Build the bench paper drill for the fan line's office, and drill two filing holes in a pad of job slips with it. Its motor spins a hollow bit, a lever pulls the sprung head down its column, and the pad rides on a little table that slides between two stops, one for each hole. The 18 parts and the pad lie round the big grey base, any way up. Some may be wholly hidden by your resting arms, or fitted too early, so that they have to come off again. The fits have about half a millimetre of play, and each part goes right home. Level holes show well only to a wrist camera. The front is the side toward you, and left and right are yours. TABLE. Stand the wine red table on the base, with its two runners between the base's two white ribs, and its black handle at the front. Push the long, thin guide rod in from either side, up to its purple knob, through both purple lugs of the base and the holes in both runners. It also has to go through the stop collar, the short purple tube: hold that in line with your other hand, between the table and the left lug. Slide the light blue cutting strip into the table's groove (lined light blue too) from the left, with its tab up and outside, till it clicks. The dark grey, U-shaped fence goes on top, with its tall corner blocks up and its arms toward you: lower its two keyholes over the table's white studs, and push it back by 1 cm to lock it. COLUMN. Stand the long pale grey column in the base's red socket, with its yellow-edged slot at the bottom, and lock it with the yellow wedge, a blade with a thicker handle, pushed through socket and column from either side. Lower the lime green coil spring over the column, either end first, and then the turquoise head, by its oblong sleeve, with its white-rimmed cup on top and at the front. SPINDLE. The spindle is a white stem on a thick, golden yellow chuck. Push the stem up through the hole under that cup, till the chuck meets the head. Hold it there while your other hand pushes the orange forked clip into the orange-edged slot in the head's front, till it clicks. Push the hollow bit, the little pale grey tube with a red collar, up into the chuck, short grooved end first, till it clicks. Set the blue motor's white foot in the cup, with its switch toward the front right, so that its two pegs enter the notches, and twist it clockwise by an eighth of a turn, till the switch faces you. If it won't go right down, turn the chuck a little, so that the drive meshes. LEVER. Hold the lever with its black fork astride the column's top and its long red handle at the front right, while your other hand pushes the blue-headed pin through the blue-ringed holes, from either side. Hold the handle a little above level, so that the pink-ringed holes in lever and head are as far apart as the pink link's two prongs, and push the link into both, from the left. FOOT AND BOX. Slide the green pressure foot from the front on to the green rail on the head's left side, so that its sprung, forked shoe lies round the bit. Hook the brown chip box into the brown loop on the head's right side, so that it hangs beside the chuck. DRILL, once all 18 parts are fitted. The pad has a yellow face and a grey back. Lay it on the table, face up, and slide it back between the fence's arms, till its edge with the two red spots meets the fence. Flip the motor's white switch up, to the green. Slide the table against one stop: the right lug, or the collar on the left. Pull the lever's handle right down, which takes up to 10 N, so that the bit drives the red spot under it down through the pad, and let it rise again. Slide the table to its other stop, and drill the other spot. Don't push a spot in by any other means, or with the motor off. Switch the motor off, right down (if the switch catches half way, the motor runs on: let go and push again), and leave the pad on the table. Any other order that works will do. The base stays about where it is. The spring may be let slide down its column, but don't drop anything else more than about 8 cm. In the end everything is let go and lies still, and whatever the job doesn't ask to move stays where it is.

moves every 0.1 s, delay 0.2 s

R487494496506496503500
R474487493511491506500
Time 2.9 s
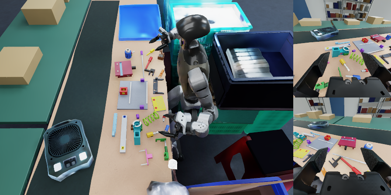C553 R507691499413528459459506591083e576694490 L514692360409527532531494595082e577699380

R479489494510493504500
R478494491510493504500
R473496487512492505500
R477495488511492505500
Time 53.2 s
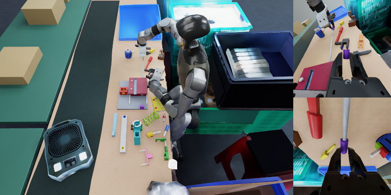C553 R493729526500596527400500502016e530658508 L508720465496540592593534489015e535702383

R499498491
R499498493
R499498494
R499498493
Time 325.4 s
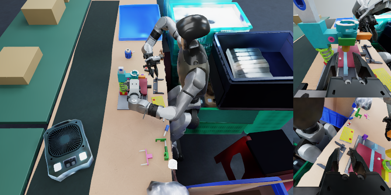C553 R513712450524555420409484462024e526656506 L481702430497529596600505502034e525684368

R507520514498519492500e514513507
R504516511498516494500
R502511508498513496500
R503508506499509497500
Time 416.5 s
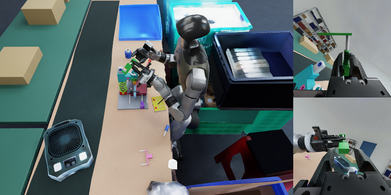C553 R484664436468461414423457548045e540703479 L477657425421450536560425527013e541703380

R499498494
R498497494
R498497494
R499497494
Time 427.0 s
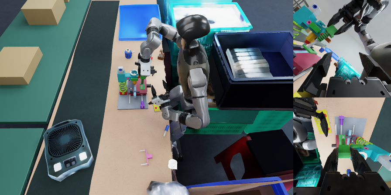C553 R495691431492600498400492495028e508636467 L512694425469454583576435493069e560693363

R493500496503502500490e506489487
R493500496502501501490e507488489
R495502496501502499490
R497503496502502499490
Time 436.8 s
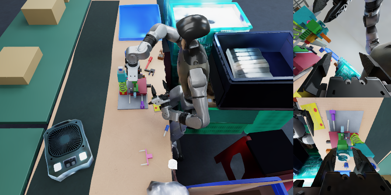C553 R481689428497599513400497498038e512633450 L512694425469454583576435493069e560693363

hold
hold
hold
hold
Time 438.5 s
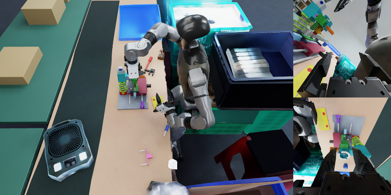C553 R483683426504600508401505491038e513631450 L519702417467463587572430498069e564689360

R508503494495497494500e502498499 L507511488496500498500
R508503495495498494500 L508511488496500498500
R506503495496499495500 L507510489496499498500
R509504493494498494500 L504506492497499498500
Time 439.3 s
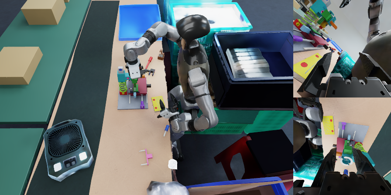C553 R487685422515599496402514484038e512632452 L523707411466470589569428502069e566686358

R517509487490498492500 L500501498
R517508487489498492500
R518508487489498492500
R514505490491499493500
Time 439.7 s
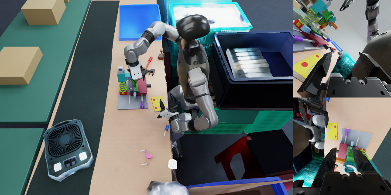C553 R491688419522597486404519481038e510633456 L523707411466470589569428502069e566686358

R514505489491500494500
R515505488489501493500
R518506487488501492500
R519506486488500492500
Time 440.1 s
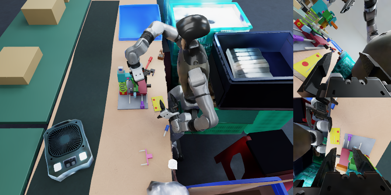C553 R494691417527593477405522480038e509634459 L523707411466471589569427503069e566686358

R519505485487501493500
R518504485486502493500
R519503484486502493500
R518501486488501493500
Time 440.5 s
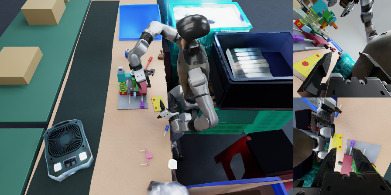C553 R498694414532588464406526479038e507637463 L523707411465471589569427503069e566686358

R518500486487503493500
R518501485485505493500
R519501484484505493500
R519499483482507493500
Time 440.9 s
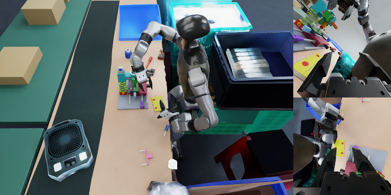C553 R501696411534582454406528480038e506641468 L523707411465471589569427503069e566686358

R518498483481509493500
R516496486485507495500
R515495487485508495505e500522518
R513495488483511495505e502528522
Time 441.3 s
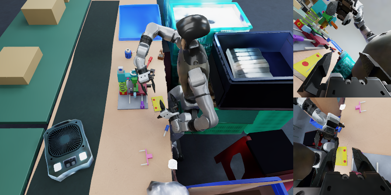C553 R506699407532569435406531486038e505648476 L523707411465471589569427503069e566686358

R512495490482514495500
R510493490482514497500
R508493494483516497500
R506494497484516497500
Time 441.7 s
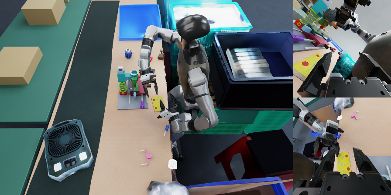C553 R507702406522556420406534498042e507657483 L523707411465471589569427503069e566686358

R505492497488511498500
R504492498491508499500
R504493500492507499500
R504494501493507499500e510515512
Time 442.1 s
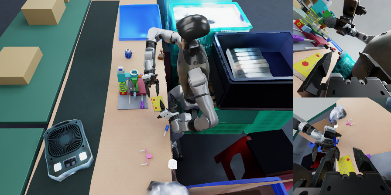C553 R508703406509546412408537510042e510664490 L523707411465471589569427503069e566686358

R504494500493506499500e510514510
R503493500494506500500
R503491499495504501500
R504492499495503500500
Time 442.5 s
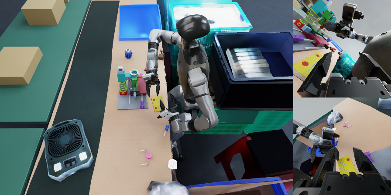C553 R507704408500542409409538517042e513667493 L523707411465471589569427503069e566686358

R504493500495503499500
R504494501495504499500
R504494501495504499500
R505495501495504499500
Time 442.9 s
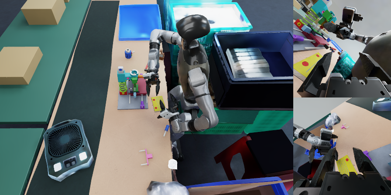C553 R507704409495540408410538522042e514669495 L523707411465471589569427503069e566686358

R504495502495504499500
R505495502496504499500
R505495502496504499500
R506495500496503499500
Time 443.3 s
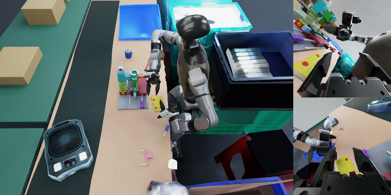C553 R506705411489538408412539527042e516670496 L523707411465471589569427503069e566686358

R505494499496501499500
R505493498497500499500
R506493497497499498500
R506494497497499498500
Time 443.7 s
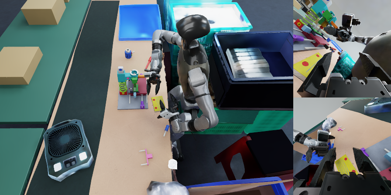C553 R506705411486537408413539529042e518671497 L523707411465471589569427503069e566686358

R506494497497499498500
R504494497
R502495498
R501497499
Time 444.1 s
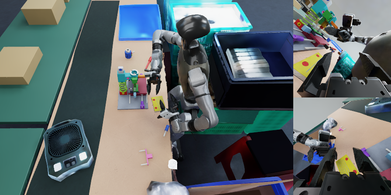C553 R507704411487535407413540528042e518671497 L523707411465471589569427503069e566686358

hold
hold
hold
hold
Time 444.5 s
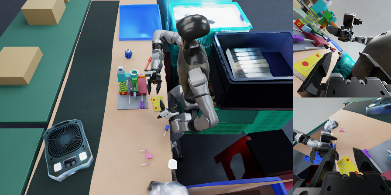C553 R507703411487534407413541527042e518672498 L523707411465471589569427503069e566686358

R499503506499505500505
R499506511498509500505
R498506514498512500500
R499504511498509501500
R499504512499509501500
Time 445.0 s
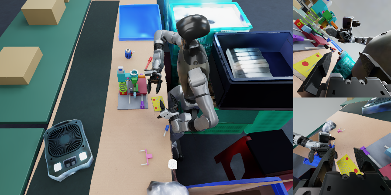C553 R507705414479533408417544535047e521673500 L523707411465471589569427503069e566686358

R500505513499509501500
R500506515499510501500
R500506514499509501500
R501504510500506501500
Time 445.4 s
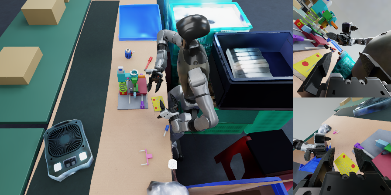C553 R506707419467532411423545545047e525675503 L523707411465471589569427503069e566686358

R502504510500506501500
R503505512500507501500
R503506515500508501500
R503505515500508501500
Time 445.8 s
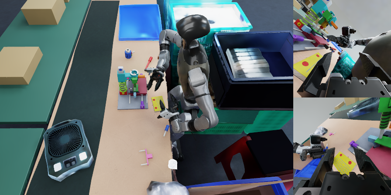C553 R505709423458532415428545552047e529676505 L523707411465471589569427503069e566686358

R503505514500507501500
R504505514500507500500
R504506515501507500500
R504507516502507500500
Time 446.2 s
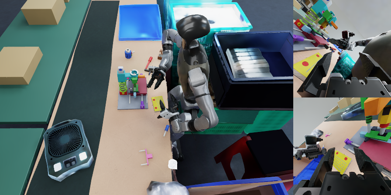C553 R505711429450531419433545559047e534676507 L523707411465471589569427503069e566686358

R505507515501507501500
R505507516501507500500
R505506513501506500500
R505506513502506500500
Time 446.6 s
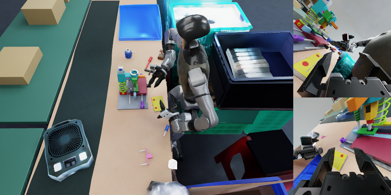C553 R506713434442532425440545566047e538676508 L523707411465471589569427503069e566686358

R506507514502506500500
R507507516502506500500
R507507516502506500500
R508507515502506500500
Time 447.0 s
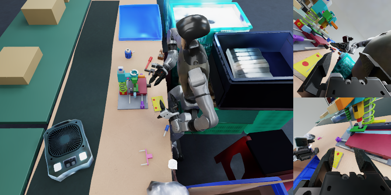C553 R506714439435533431447544572047e541676509 L523707411465471589569427503069e566686358

R508507516502506499500
R507505510502503499500
R507505510502503499505
R509506512502504499505e512499502
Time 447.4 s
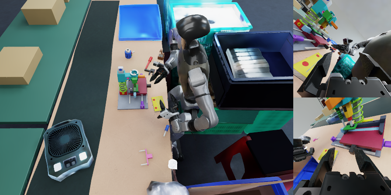C553 R506716445429534438453543577047e544676510 L523707411465471589569427503069e566686358

R510507516503505499500e514498503
R508505516503505500500
R507504515503505501500
R509506515503505500500
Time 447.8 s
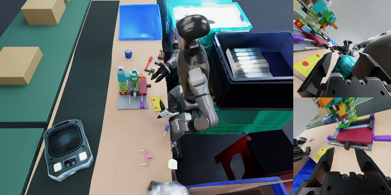C553 R508717450425536444459542581051e547675511 L523707411465471589569427503069e566686358

R508505512502504500500
R509505513502504499500
R510505514503504499500
R511506515503505499500
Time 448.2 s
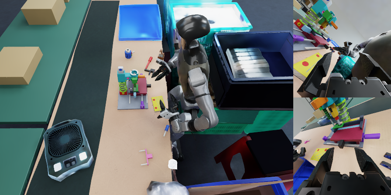C553 R509718455421536450465540585051e550675511 L523707411465471589569427503069e566686358

R511505515503505499500
R511505515503505499500
R512505515503504499500
R511506515503504499500
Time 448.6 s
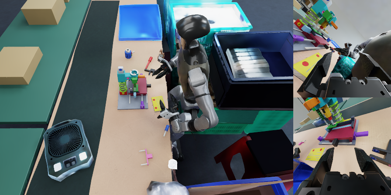C553 R510720460417537458472538588051e552674511 L523707411465471589569427503069e566686358

R512506514503504498500
R512505514503504498500
R514505514503504498500
R514505515503504498500
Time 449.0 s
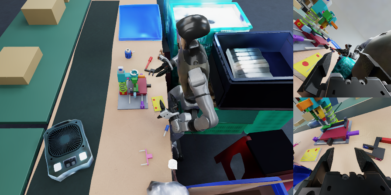C553 R512721466414538465478535591051e554674511 L523707411465471589569427503069e566686358

R513505515503504498500
R513505515503504498500
R514505515503504498500
R512505510503502498500
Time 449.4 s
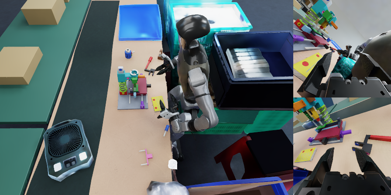C553 R514721472412539473485533593051e556673511 L523707411465471589569427503069e566686358

R512504510503502498500
R514504511503503497500
R516505514503504497500
R515505514503503497500
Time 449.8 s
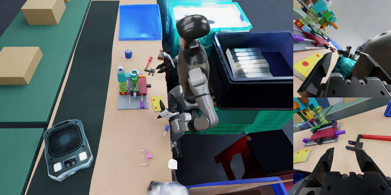C553 R515722477411539479491530595051e558673511 L523707411465471589569427503069e566686358

R515505514503503498500
R515505514503504497500
R515504514504504497500
R514504510503502497500e511496499
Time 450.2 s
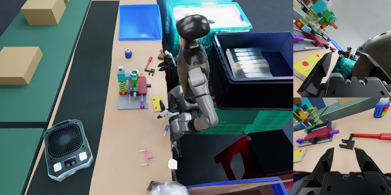C553 R518722483409540487497527596051e560672511 L523707411465471589569427503069e566686358

R514504510503502497500e512496499
R513504512503503497500
R513505515504504497500
R515505515503504497500
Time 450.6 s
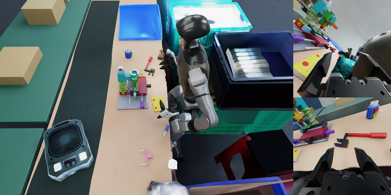C553 R520722487409540492502524597051e563671511 L523707411465471589569427503069e566686358

R516506516504505496500
R516506516504505496500
R517505516504505496500
R515505513503504496500
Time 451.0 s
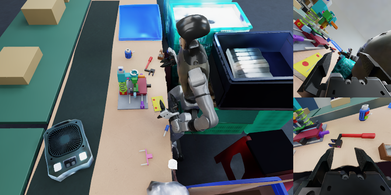C553 R522722492408540499508520598051e564670511 L523707411465471589569427503069e566686358

R515505513503504496500e512496498
R515506514503504496500e513496497
R515506516504504496500
R513505516504504497500
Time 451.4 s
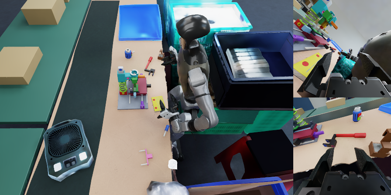C553 R524722497409540506514517598051e567670510 L523707411465471589569427503069e566686358

R515504516504505496500
R517505516504505496500
R517505516504505495500
R515505512504503495500e511496497
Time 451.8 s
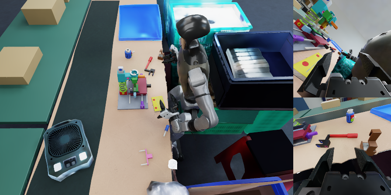C553 R526722503409538513519513597051e569669510 L523707411465471589569427503069e566686358

R514506512503503495500e512495497
R511507513504503496500
R509507513503503497500
R512507512504503495500
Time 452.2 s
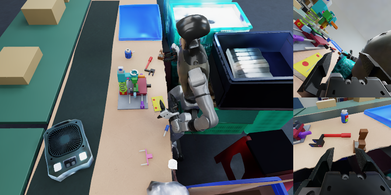C553 R527722507409538519524510596051e571669509 L523707411465471589569427503069e566686358

R512507511503503495500
R513507509503503495500e510497496
R513507509502503495500e512497495
R512507508502502495500
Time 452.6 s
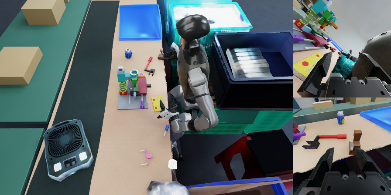C553 R527722511410537524528507596051e572669509 L523707411465471589569427503069e566686358

R508506507502501496500
R510507504502501496500
R510507504502501496500
R510508504501501495500
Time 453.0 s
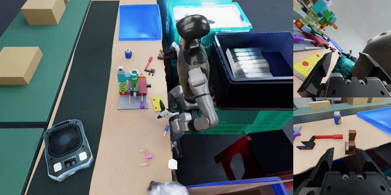C553 R528723514411537527530505595051e574669508 L523707411465471589569427503069e566686358

R509509504501501495500e509498496 Le495499498
R509510504501501495500e511499495 Le495499498
R508509506502501495500
R507508505502500496500
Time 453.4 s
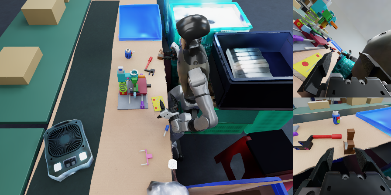C553 R528724515411537529532504595051e575670507 L523707411466471589569428503069e566685358

R509509505502501495500
R509509505501501495500
R509509504501501495500
R509509505501501495500
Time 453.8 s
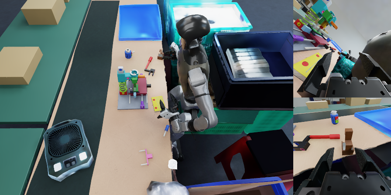C553 R527725517412536530533503594051e576670506 L523707411465471589569427503069e565685358

R510509503501501495500e507500496
R511508502501501495500e508499496
R510506500501500496500
R508505499501499496500
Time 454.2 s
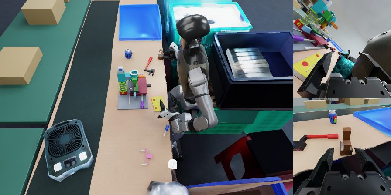C553 R527726519413536533535502593051e577671506 L523707411465470589569427503069e565685358

R510506497500499496500
R510506498500499495500
R508505498500499496500
R505503498
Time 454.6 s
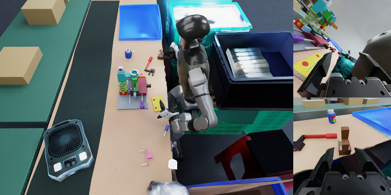C553 R528726519413537533535501594051e578671505 L523707411466471589569427503069e565685358

R503501499
R502501500
hold
hold
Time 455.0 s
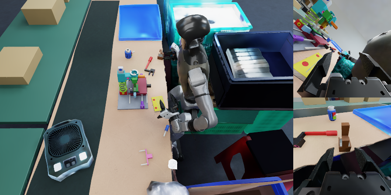C553 R529727518414539532534500594051e578670505 L523707411466471589569427503069e565685358

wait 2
R490504505500497500500
R480508509500495501500
R479509511501497500500
R485508509
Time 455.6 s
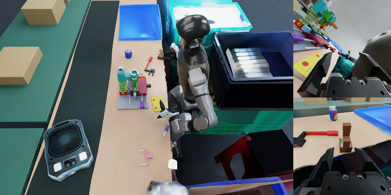C553 R526728519412538527530501595051e577671506 L523707411466471589569427503069e565685358

R487507507
R486506507
R491504506
R495501504
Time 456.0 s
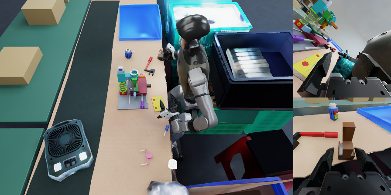C553 R521731521412539526529500596051e574674507 L523707411466471589569427503069e565685358

R498499503
R497499502
R497498502500501501460
R497498502500501501460
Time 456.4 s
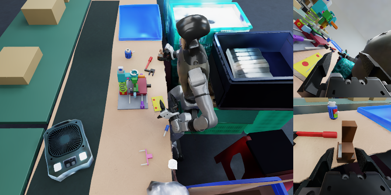C553 R520732521412540527529500596051e573674507 L523707411466471589569427503069e565685358

R498499501500501501463
R499499501500500501467
R499499501500500501467
R500500500500500500467
